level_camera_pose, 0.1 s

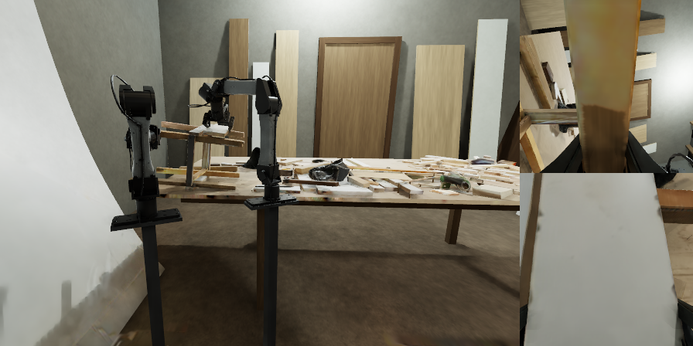R -199 47 1300, -5 70 71, 99 10 -3, 97. L -463 68 1191, 4 -9 99, 10 -99 -10, 27. Camera 333, 0 20 98, 100 -1 0
R450512575495570571599510497097 L384517548504491599510401490027

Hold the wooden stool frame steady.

R451514575496571570599510496057 L384517548504491599510401490001
